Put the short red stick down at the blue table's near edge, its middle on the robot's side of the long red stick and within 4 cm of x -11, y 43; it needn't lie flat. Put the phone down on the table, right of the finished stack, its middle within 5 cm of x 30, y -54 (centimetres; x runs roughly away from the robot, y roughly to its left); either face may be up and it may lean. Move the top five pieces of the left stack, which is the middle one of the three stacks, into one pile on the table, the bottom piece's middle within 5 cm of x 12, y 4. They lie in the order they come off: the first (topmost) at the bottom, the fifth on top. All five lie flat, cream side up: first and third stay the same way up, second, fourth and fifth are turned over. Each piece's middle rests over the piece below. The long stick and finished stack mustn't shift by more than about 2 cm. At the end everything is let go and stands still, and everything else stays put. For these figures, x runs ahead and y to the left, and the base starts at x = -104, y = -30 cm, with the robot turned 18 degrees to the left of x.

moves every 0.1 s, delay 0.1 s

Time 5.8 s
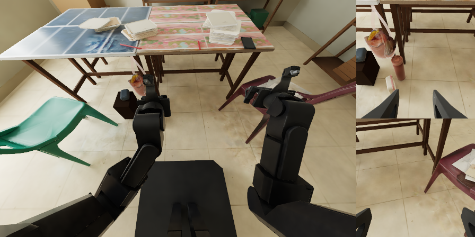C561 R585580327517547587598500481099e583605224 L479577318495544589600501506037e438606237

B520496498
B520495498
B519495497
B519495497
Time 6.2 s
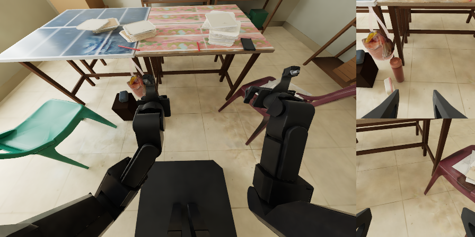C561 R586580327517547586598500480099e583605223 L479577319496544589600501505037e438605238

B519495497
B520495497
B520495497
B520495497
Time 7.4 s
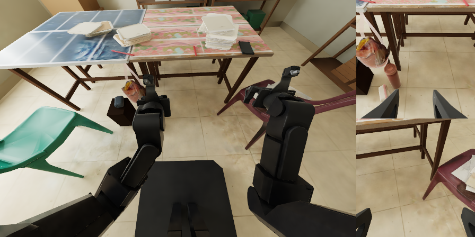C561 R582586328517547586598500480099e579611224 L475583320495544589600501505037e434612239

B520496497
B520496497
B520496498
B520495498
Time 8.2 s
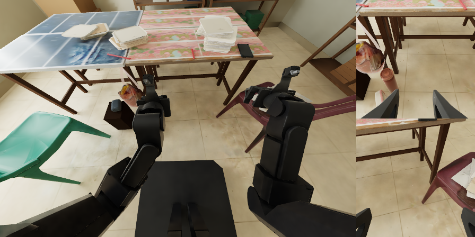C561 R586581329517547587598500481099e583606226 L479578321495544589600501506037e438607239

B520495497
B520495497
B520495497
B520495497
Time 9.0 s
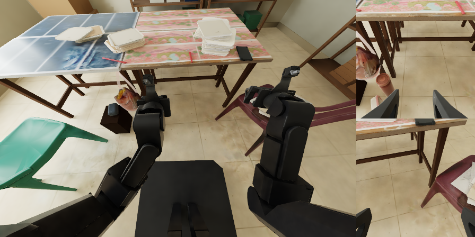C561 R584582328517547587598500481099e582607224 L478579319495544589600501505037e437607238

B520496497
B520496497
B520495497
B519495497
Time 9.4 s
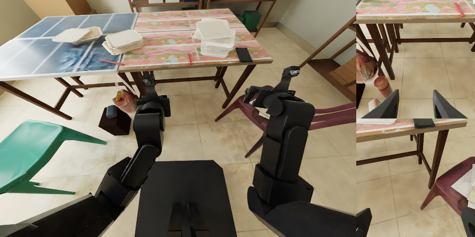C561 R585581328516547587598500482099e583606224 L479578318494544589600501506037e438606237

B519495497
B520495497
B520495497
B520495497
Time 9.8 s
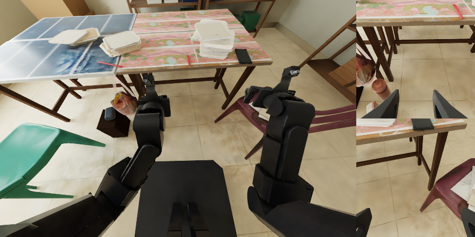C560 R583580330516547587598500482099e582605227 L477577321494544589600501506037e436605240

B520495497
B520495497
B520495497
B520495498
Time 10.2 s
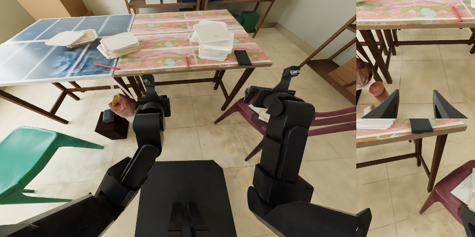C561 R586580328517547587598500481099e583605225 L479577320495544589600501505037e438605239

B520496498
B520496497
B520496497
B520495497
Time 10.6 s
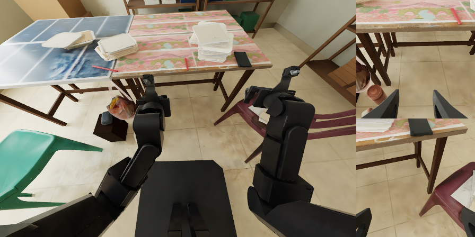C561 R587578327517547587598500481099e585603223 L481575318495544589600501505037e440604237

B520495497
B520495497
B520495497
B520495497
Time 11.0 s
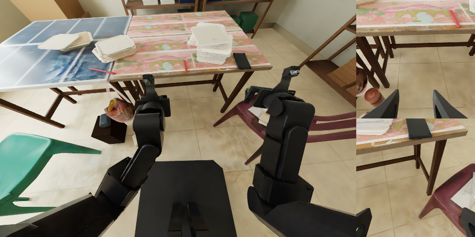C561 R586580328516547587598500482099e585605224 L480577319494544589600501506037e439606237

B520495497
B520495497
B520495497
B520495497
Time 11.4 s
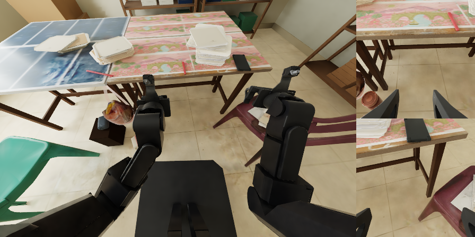C561 R583576330517547587598500481099e580601226 L476573321495544589600501505037e435602240

B520495497
B520496497
B520496498
B520496498
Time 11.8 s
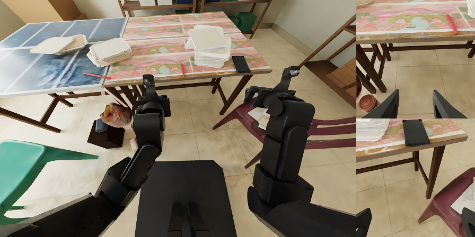C560 R584582331516547587598500481099e582607228 L477579322494544589600501506037e437608241

B520495497
B520495497
B520495497
B520495497
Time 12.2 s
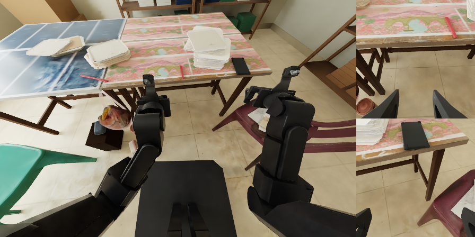C561 R588578330517547587598500481099e585603226 L481575321495544589600501505037e440604240

B520495497
B520495497
B520495497
B520495497
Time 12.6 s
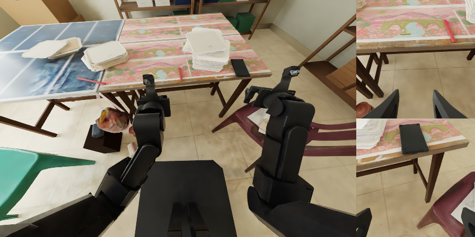C561 R585579327517547587598500481099e583605223 L479577319495544589600501505037e438605238

B520495497
B520496497
B520496497
B520496498
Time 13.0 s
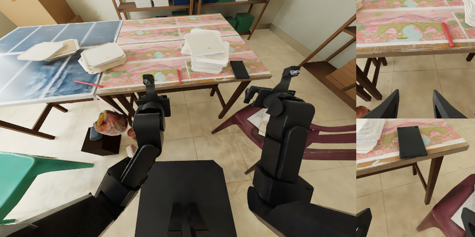C561 R586582327517547586598500480099e583607224 L479579319496544589600501505037e438608239

B520495498
B520495497
B520495497
B520495497
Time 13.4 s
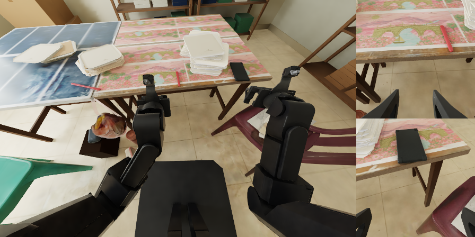C561 R585581329517547587598500481099e583606225 L479578320495544589600501505037e438607239

B520495497
B520495497
B520495497
B520496497
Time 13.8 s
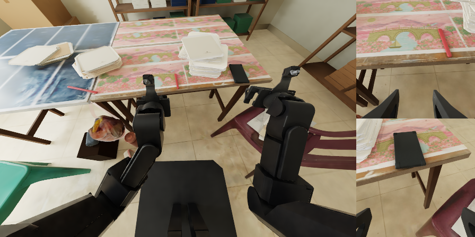C561 R589581326517547586598500481099e586606222 L482578317495544589600501505037e441607236

B520496497
B520496497
B520495497
B520495497
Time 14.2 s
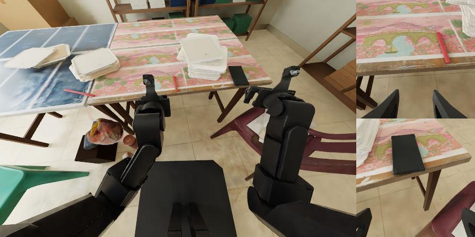C562 R585579328517547587598500481099e583604224 L479576319495544589600501506037e438605238

B520495497
B520495497
B520495498
B520495498
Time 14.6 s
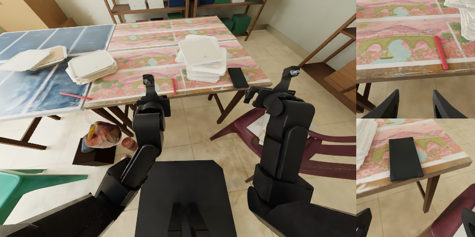C562 R585582328516547587598500482099e583607224 L478579318494544589600501506037e438608237

B520495497
B520495497
B520496497
B520496497
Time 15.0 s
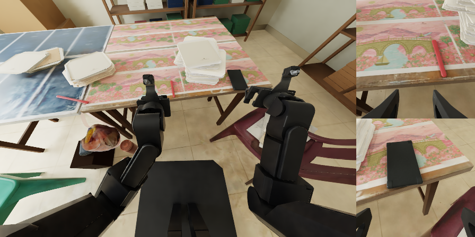C562 R585582326516547587598500482099e583607222 L478579316494544589600501506037e438608235

B520496497
B520495497
B520495497
B520495497
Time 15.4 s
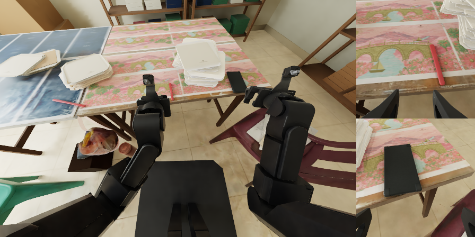C561 R588581329517547587598500481099e586606225 L481578320495544589600501506037e441606239

B515496498
B510497499
B505498500
hold
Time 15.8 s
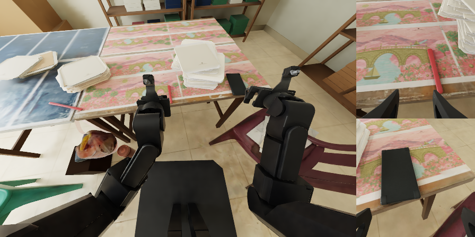C562 R586580329517547587598500481099e584605225 L480577320495544589600501505037e439606239

hold
hold
R498507514499497500500 L506509509498498500500
R496513527497494501500 L511517517496497500500
R497515530496494501500 L513520521496497500500
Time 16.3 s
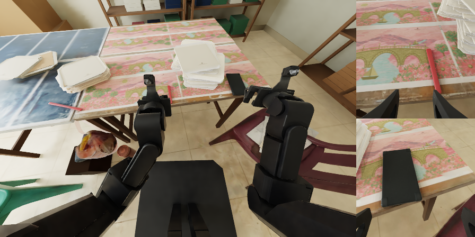C562 R586581333514548587599501484099e585605228 L482579322495546588600499506037e442606240

R495516531495493500500 L510521522496496501500e522502506
R494519530495493500500 L510522521495496501500e522502505
R495517530495494500500 L511522520495496500500
R496512518496496501500 L505513514498498501500
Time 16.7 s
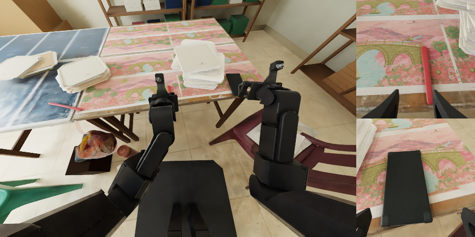C562 R584586343507551586600500492099e588603235 L486585329491550586599499511037e449607242

R496510514497496500500 L503511511498498501500
R496509514498496500500 L504511510498498501500
R496509516498497500500 L506511511497498501500
R497507513498497500500 L504510510
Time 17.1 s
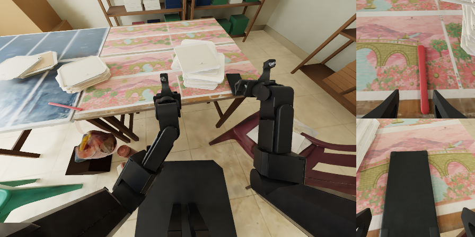C562 R583589348503554584600500496099e589602240 L488589332489552585599500513037e452607244

R496507510498497500500 L502508509e499498511
R498506509 L502508507499499500500e497498511
R496505509498498500500 L502506507499499501500
R496505509498497500500 L502508506
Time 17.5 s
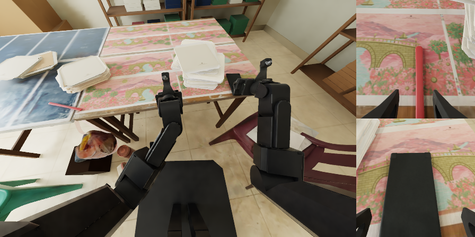C562 R583591352501556583600500499099e590601243 L489591335488553584599498515037e453606247

R496505509 L502508506
R498505507 L501506505
R497504504 L501504504e497498508
R497502502 L501503503e497498508
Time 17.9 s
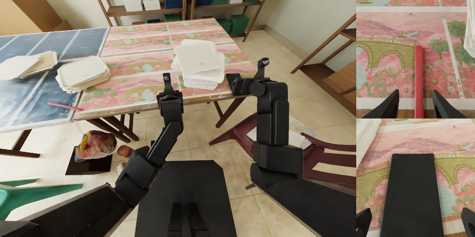C562 R583592354500556583600501500099e590601245 L489592337487554583599499516037e453606248

R497501502 L501502502
R497501502 L499504501
R498501502 L498505501
L499504501
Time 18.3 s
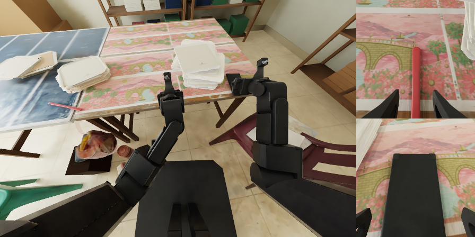C562 R582592355499556583600501501099e590601245 L490592337487553584599499516037e453606249

L499502501
hold
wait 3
R499507501 L500506502499499500500
R498514503 L501512504
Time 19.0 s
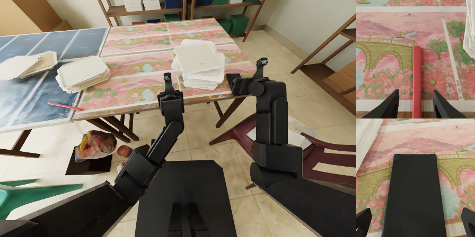C562 R582592355499556583600501501099e590601245 L489593337487554583599500516037e452606249

R496520503 L501516506499498500500
R495523502 L501517505
R495522500 L501517502e496499503
R495524497 L501516499e494499502
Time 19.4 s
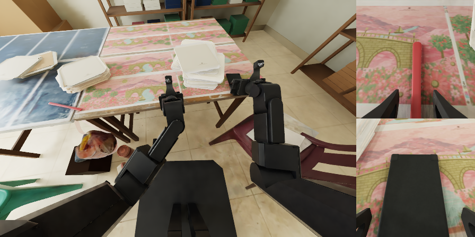C562 R582596357499555584600500501099e590601245 L489598339485554583598499518037e452605249

R496519496497500501465 L502510500500500502463
R496512496497500501465 L501509499499500501463
R498508497498500501478 L503509498498501501478
R499508497498500501486 L503508498498501501490
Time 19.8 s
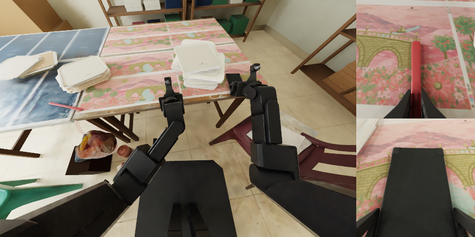C562 R581599357498555584600500502079e590601245 L489599340485552584598499519011e451605250

R500509496498501501486 L502508498498500501490
R501508496498501501486 L502508498498500501490
R500498497 L500495495
R501488497 L498483493
R502478498 L497471492
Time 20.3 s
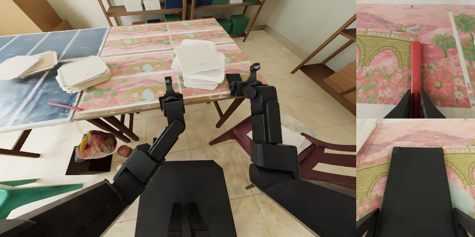C562 R581599357499557582600500502079e590601245 L489599339484555582598501519011e451605251

R502471499 L495462494
R504475501504500500490 L496468499504500498490
R505479503506501499490 L497480501504500498490
R505486501504501499490 L497493500
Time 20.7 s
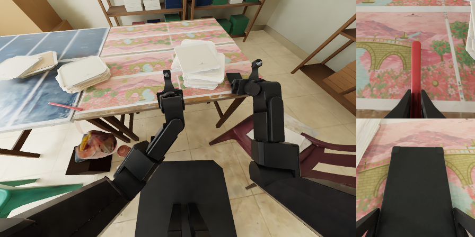C562 R580595356498560580600501503079e590601247 L489591337485556581598501518011e451604253

R503487501503501500490 L497494499
R503487501503501500490 L497494499
R503486501504501500490 L498494499
R502489501503500500490 L498496499
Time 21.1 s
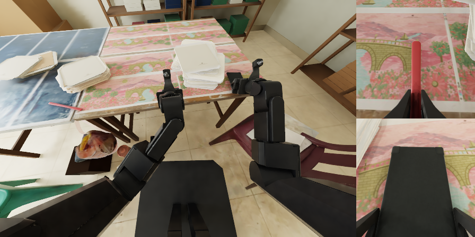C562 R580594356498559581600501502079e590600247 L489590337485556582598500517011e451604253

R502494501 L499498500
R502498501
hold
hold
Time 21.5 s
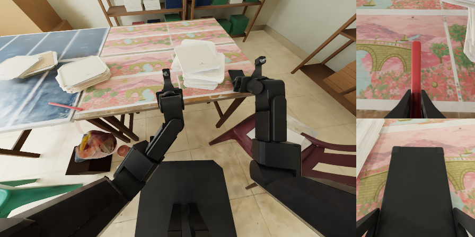C562 R581592356498557582600500502079e590600247 L488589337486555582598500517011e450604253

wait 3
R501501501 L485499497501497500490
R502501502 L470497495501495500490
R503501503 L460498493500494500490
R503502502 L475501495499496500490
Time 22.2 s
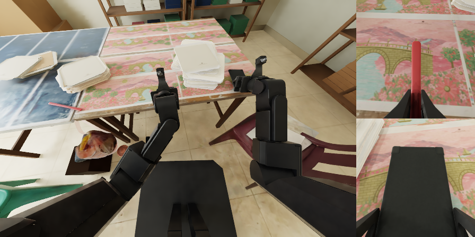C562 R581591357498557582600500502079e591600248 L481587336482554582598500522011e448604252

R503503502 L477500494499496499490e498505484
R503505503 L472500493499495499490e498506480
R503504503499501500490 L464500491499493498490
R502504502 L479499495500497499490
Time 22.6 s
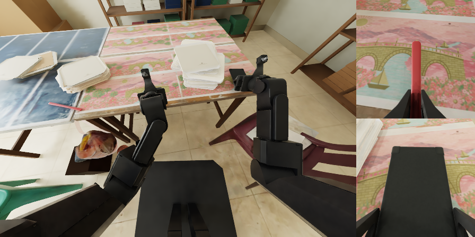C562 R582591358498557582600500502079e591600248 L468587334475554580595500530011e443605247

R502504502 L475498496500496500490
R503505503 L471500493499495499490e496503484
R504504504 L463500492500494500490e495504480
R504504503 L477502493499496498490
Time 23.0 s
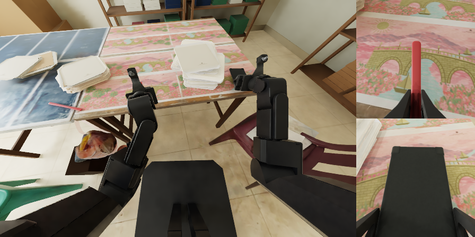C562 R583591358498557582600500502079e591599249 L457585332470553579594501535011e439605244

R503504502 L479501495499497499490
R503504503 L471499495500495500490
R503504503 L460498493500493500490e490500486
R503504503 L476502494499497499490e500503487
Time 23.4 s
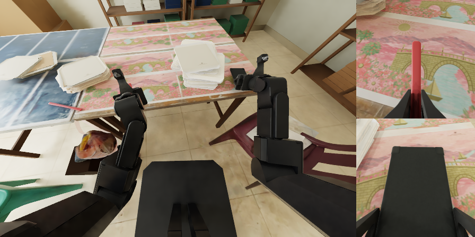C562 R584591359499557582600500501079e592599250 L444584330464553577591501542011e436605239

R503504502 L477503493499496499490
R503505503499501500490 L474502493499495499490
R504504503 L464501492500494499490
R502504503 L475502494499496500490
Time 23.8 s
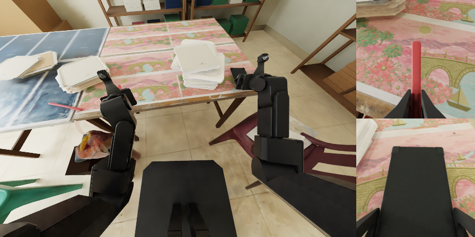C562 R584591360499557582600500501079e592599250 L433584328460554574588499548011e433605235

R507504507 L475502494499495501490e498501490
R513504511499501500490 L471502494500495499490e498501490
R517504514 L463504492500493498490
R511506509499502500490 L478504494499496500490
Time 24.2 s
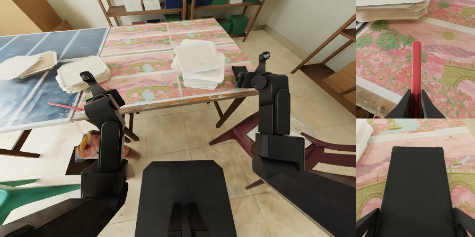C562 R587590363500556583600500500079e593598252 L423584326455554572585499553011e430604232

R511507510 L476504495499496501490
R513507513499501500490 L471506494499495499490
R519506518499502500490 L461507492498493500490
R514505511 L473507495498495500490
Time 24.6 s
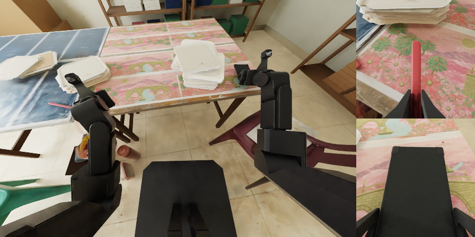C562 R592591368501556583600500499079e595596256 L412583323451553569581499558011e425603230

R506507504 L475510495497496500490e496499493
R501507501 L470512494498495499490e495499491
R501507501 L461512491498492499490
R501505501 L474511494497495500490
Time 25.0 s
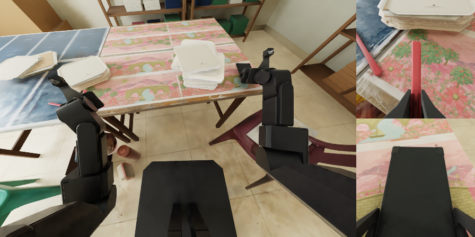C562 R595591370502556583600500498079e596594258 L401583321446553566577499564011e422602227

R501504501 L474510495498496500490
R501503502 L470512495498495499490
R502504502 L459512491497492500490
R501504501 L474511495497495499490
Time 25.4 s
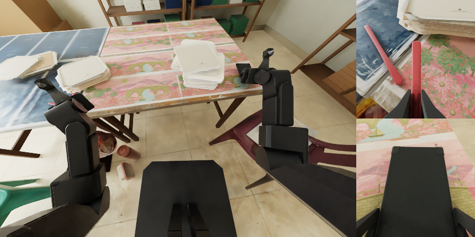C562 R595592370502556583600500498079e596594258 L388585319441552561572499570011e418600224

R502504501 L474511494497495499490
R501504501 L469512493498495499490
R502504502 L459512491498493500490
R502504502 L473511493497495499490
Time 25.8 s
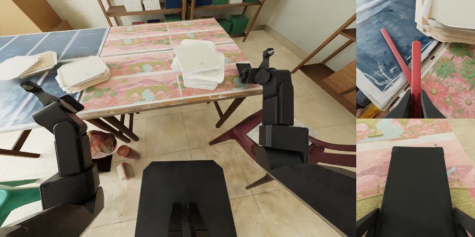C562 R595592371502556583600500498079e597594258 L376586316437552557567499574011e414598223

R502503502 L475512494497495498490
R502503501 L469511494498494499490
R501504501 L459511492498493499490
R501504501 L473510495498495499490
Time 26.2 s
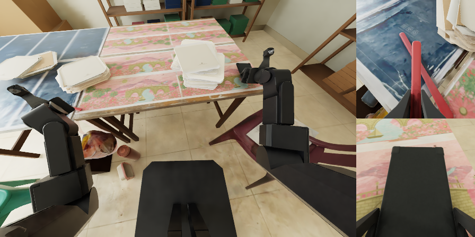C562 R595592371502556583600500498079e597594258 L365588314433553552561499579011e411596222

R502504502499501501490 L474513494498495499490
R501503502 L471516495499495499490
R501502501 L465517493498494498490
R505508506 L474527495498496498490
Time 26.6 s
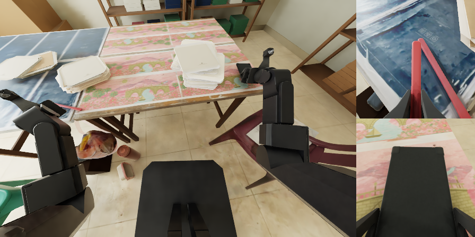C562 R596592371502557582600500498079e597593259 L355591311430553548556500583011e409595221

R510514510500501500490 L481536497
R510514507 L491533497497499497490
R505519501 L498523495497499497520
R500522500 L502513497498500498520
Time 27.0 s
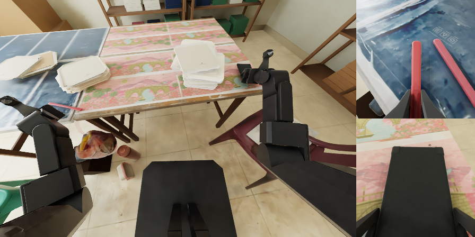C562 R599595375502555583600501496079e597593260 L349597311429552547555501583013e409595221

R499520498498500500522 L502511498499499498516
R498516497497500500522 L502510498
R496512497497500500517 L503511499
R496511497 L501508499
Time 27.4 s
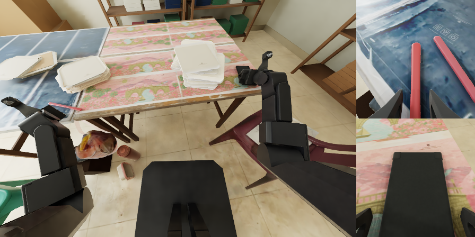C562 R599597375503555584600501496098e597593260 L350598311429553547555500583029e409595221

R496510497 L500505499
R496511497 L501503499
R496509497 L501503500
R497508497 L501488500499500499511
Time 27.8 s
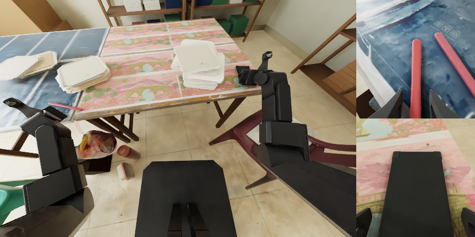C562 R600597375503555583600501496099e597593260 L350599311429553546555500584029e409595221

R497506498 L501473500499500499511
R497504500 L499463502501501502506
R499484497 L498448505500504506518
R500467494 L498440506497507508518
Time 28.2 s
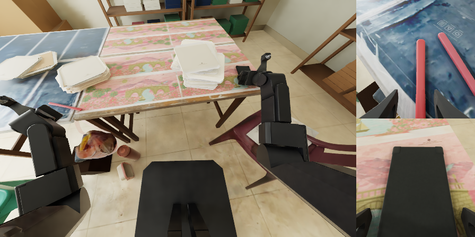C562 R599599374503559581600501496099e597593259 L350593308432559543555502584047e405592221

R503453485503500499500 L498434507496509511527
R507448477505500499500 L499435506495508510519
R511456479505500498500 L501457505492510511510e466467496
R510473484504501498500 L500475505491512513500e472470489
